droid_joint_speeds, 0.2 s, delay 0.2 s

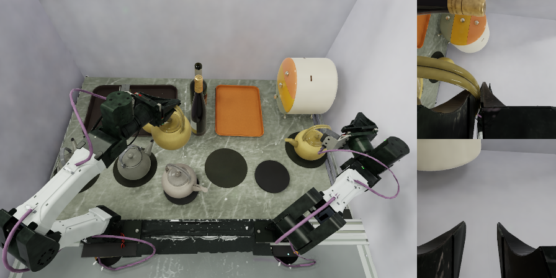R joints -55 64 43 9 -60 -102, 297 -510 289, 99 9 -9, 9 4 100, 34. L joints -31 62 59 -9 5 -90, 307 73 350, 81 -54 -21, 18 -11 98, 5. Camera -171 -6 925, 52 -3 -85, -1 -100 3

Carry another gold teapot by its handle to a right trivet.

[0.00, 0.00, 0.01, -0.02, 0.00, 0.00, 0.61, -0.40, 0.23, 0.04, 0.19, -0.25, -0.05, 1.00]
